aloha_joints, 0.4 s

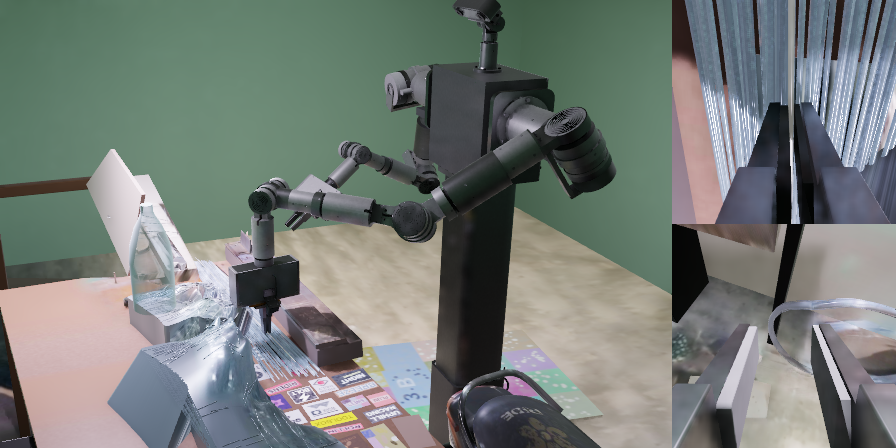R joints 82 -65 -82 -125 33 63 -15, 403 -361 56, 79 18 -59, 32 -94 15, 21. L joints -144 -105 132 -42 -26 93 -137, 627 171 20, 0 0 -100, 99 14 0, 2. Camera 1031 1739 857, -32 -88 -34, -94 34 0
[-2.522, -1.831, 2.310, -0.732, -0.455, 1.625, -2.396, 0.02, 1.431, -1.135, -1.425, -2.184, 0.570, 1.099, -0.254, 0.26]

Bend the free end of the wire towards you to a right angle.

[-2.539, -1.815, 2.302, -0.833, -0.469, 1.724, -2.422, 0.00, 1.946, -1.122, -1.578, -2.098, 0.682, 1.653, -0.402, 0.24]
